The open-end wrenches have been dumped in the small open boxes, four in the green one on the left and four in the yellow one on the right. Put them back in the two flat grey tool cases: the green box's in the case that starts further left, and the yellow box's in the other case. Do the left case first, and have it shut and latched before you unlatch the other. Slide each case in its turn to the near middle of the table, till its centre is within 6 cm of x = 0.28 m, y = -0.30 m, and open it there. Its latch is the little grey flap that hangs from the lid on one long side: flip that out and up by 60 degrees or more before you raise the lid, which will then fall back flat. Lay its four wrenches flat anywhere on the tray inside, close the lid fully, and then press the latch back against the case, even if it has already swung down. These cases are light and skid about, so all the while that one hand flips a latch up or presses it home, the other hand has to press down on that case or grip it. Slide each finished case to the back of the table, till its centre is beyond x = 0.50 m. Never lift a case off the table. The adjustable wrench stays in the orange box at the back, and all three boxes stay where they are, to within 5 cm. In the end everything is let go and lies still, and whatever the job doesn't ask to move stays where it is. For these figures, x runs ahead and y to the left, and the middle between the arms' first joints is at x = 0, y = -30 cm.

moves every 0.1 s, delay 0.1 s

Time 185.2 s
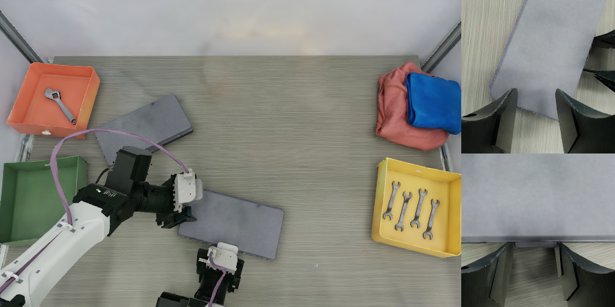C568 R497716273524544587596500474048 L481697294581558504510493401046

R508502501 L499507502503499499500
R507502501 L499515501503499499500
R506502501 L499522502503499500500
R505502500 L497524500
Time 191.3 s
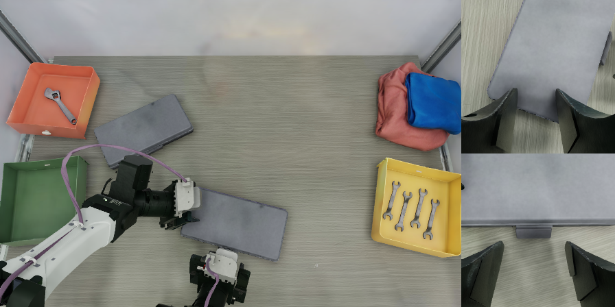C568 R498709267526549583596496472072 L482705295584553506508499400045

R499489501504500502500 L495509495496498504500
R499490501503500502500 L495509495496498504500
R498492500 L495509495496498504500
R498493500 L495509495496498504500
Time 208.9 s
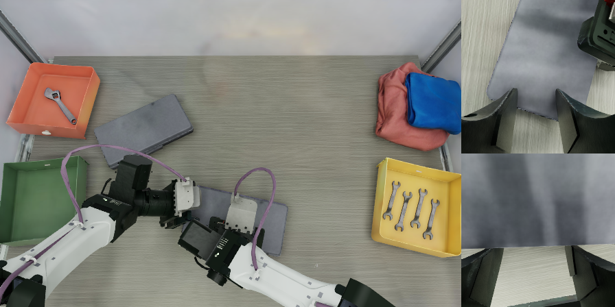C568 R502717271513593534597495477075 L482705295585553507509500400045

R492480503534502498507 L495512493495498504500
R492478498540503498507 L495512493495498505500
R494475497544503499500 L495512493495498505500
R493474498543503500500 L495512492495498504500
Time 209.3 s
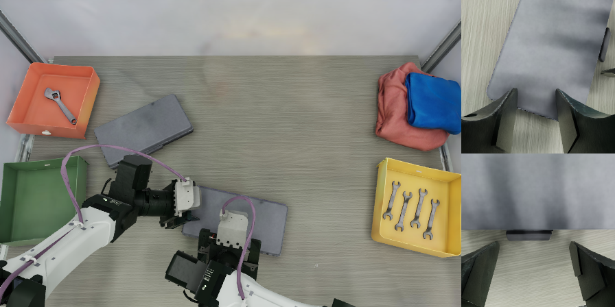C568 R500715268519577561598492480084 L482705295585553507509500400045

R494476500542503501500 L495512493495498504500
R496484501533503501500 L495512493495498505500
R500491501524503499500 L495512492495498505500
R501492503515503501500 L495512493495498504500
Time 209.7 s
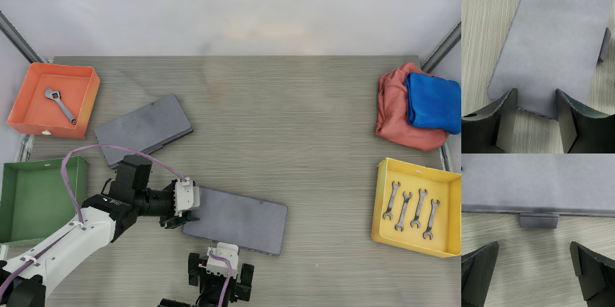C568 R498713265520554582598495480084 L482705295585553507509500400045

R500489505510502503500 L495512493495498504500
R497487505507502504500 L495512492495498505500
R496488503505501504500 L495512492495498505500
R497489502504501504500 L495512492495498505500
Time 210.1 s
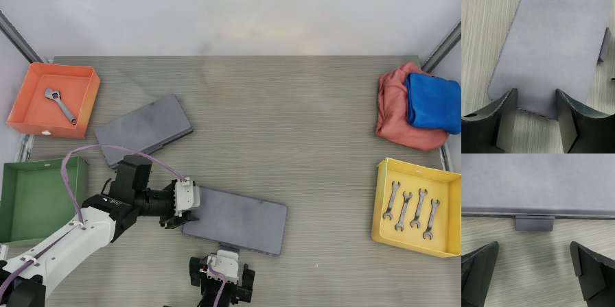C568 R499713266522549584597495478084 L482705295585553507509500400045

R496490502504501504500 L495512493495498505500
R496491501503500503500 L495512493495498504500
R496492500502500503500 L495512493495498504500
R497494500 L495512493495498505500
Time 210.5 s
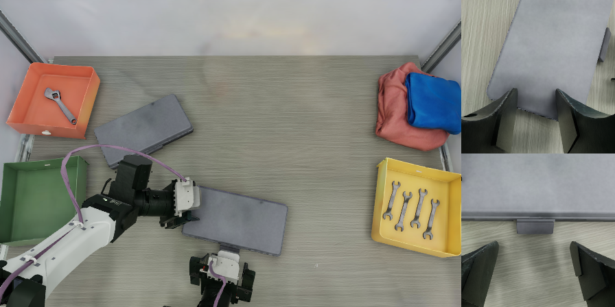C568 R498711267521547586597497477084 L482705295585553507509500400045

R499495500 L495512493495498505500
R499496500 L495512492495498505500
R499496500 L495512493495498504500
R499496500 L495512493495498504500
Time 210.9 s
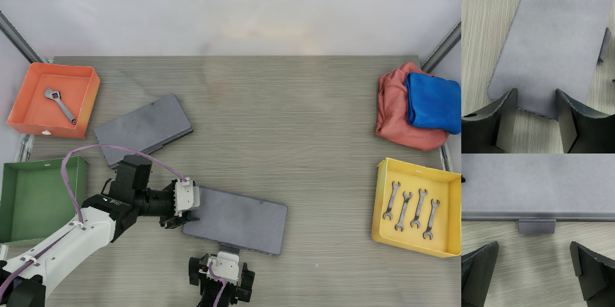C568 R498711267521547586597498477084 L482705295585553507509500400045

R500497500 L495512492495498505500
L495512493495498505500
L495512493495498504500
R501502500 L495512493495498505500
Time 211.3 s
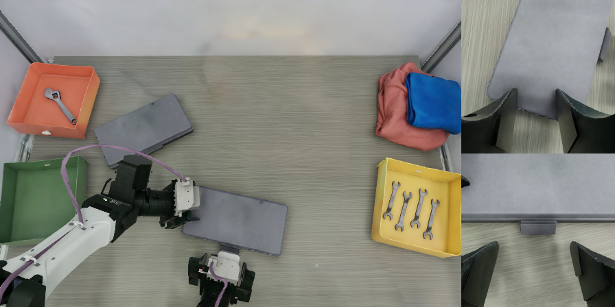C568 R498710267520547586597499477084 L482705295585553507509500400045

R501503500 L495512493495498505500
R501502500 L495512492495498505500
R501502500 L495512493495498504500
R501502500 L495512493495498504500
R501502500 L495512492495498504500
R501502500 L495512493495498505500
R500505501 L495512493495498505500
R500508502500499500500 L495512492495498505500
R502514505 L495512493495498505500
R505520508 L495512493495498504500
R507522510 L495512492495498504500
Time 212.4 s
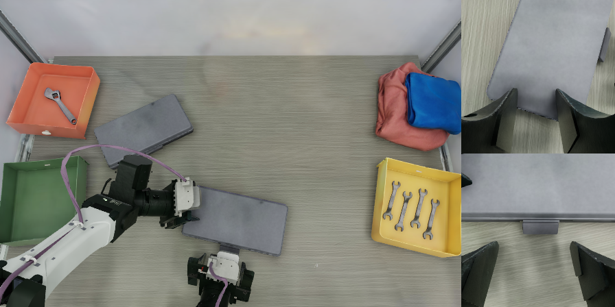C568 R497711267519547586598500479084 L482705295585553507509500400045

R507520513 L495512492495498505500
R506516517 L495512493495498505500
R506514518 L495512493495498504500
R506511515500500499494 L495512493495498504500
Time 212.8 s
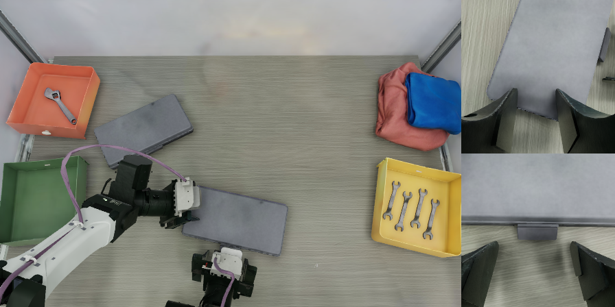C568 R499715270519547586598500479084 L482705295585553507509500400045

R505508512500500499494 L495512493495498505500
R504506507500500499495 L495512492495498505500
R503505504 L495512492495498504500
R504505503 L495512493495498504500
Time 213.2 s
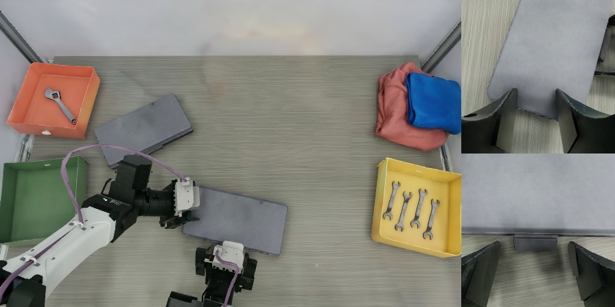C568 R500716272519547586598499479078 L482705295585553507509500400045

R504505503 L495512493495498505500
R504505503 L495512492495498505500
R504505503 L495512492495498505500
R505505503 L495512492495498505500
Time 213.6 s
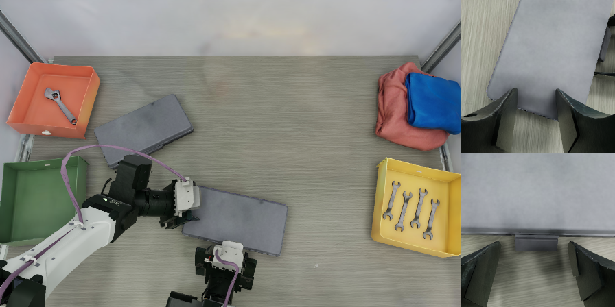C568 R500716273519547586598499479078 L482705295585553507509500400045

R504504502 L495512493495498504500
R504504500 L495512493495498505500
R503504499 L495512493495498504500
R502504498 L495512493495498504500
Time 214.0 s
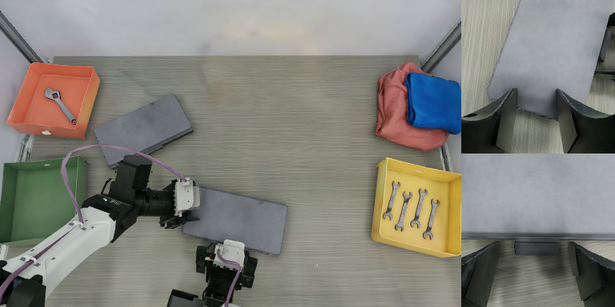C568 R500716274519546587598500479078 L482705295585553507509500400045

R502504498 L495512493495498505500
R502504498 L495512493495498505500
R502503498 L495512492495498505500
R502503498 L495512493495498504500
R502503498 L495512493495498504500
R502503498 L495512492495498505500
R502503499 L495512493495498505500
R502503498 L495512493495498504500
R502503498498500499460 L495512493495498505500
R502503498498500499460 L495512493495498505500
R501503498498500499465 L495512493495498504500
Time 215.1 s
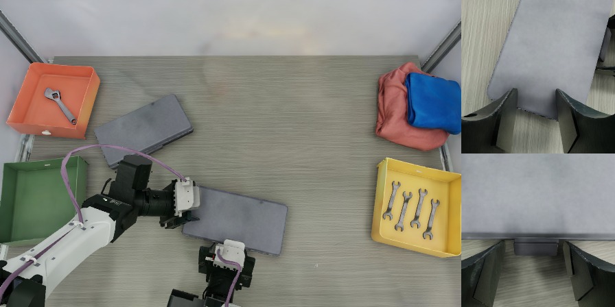C568 R500716274519546587598501478048 L482705295585553507509499400045

R501503498498500499486 L495512493495498505500
R501503498498500499486 L495512493495498505500
R501503498498500499486 L495512493495498505500
R501504497495499499490 L495512493495498505500
R502505496492499499490 L495512493495498505500
R502505495487499500490 L495512493495498505500
R502506493481499500490 L495512493495498505500
